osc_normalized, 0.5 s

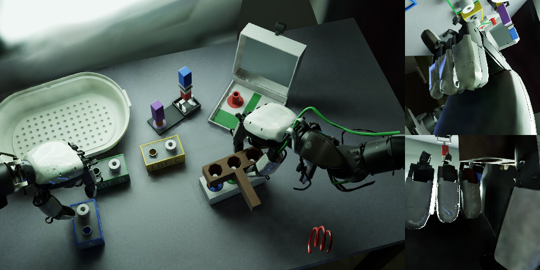R 388 -80 84, -4 81 -58, -100 -8 -4, 36, tips 41 103 69, 45 41 75, 24 75 5, 38 73 -10, 51 70 -25. L 420 260 80, -61 -36 -71, 49 -87 2, 37, tips 34 -99 76, 37 -37 79, 22 -73 12, 37 -72 -1, 51 -71 -14. Camera -18 164 1008, 46 -17 -87, -35 -94 0

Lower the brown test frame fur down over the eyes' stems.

[0.004, 0.001, -0.052, 0.002, -0.002, -0.002, 0.62, 0.000, 0.000, 0.000, 0.000, 0.000, 0.000, 0.000, 0.000, 0.000, 0.000, 0.000, 0.000, 0.000, 0.000, 0.000, 0.000, 0.000, 0.000, 0.000, 0.000, 0.000, 0.31, 0.000, 0.000, 0.000, 0.000, 0.000, 0.000, 0.000, 0.000, 0.000, 0.000, 0.000, 0.000, 0.000, 0.000, 0.000]
